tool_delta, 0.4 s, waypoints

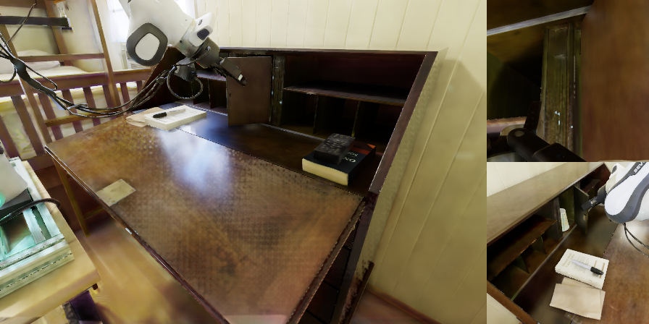R -14 127 793, 69 65 33, -45 3 89, 84. Camera 283, 0 47 88, 100 1 0

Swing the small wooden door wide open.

R513416480497505502501
